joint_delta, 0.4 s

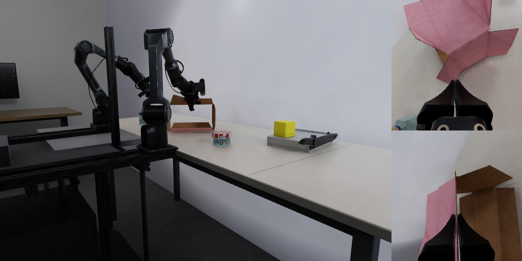R joints 44 96 -50 65 -20 18, 377 -50 163, 81 31 -49, -32 -47 -82, 3. L joints -2 66 -32 -46 35 99, 266 192 168, 50 -43 -75, -84 -44 -31, 0. Camera -471 -1174 271, 58 79 -18, 80 -60 -1

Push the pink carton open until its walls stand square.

R418524411390722414497 L568540493383601618500
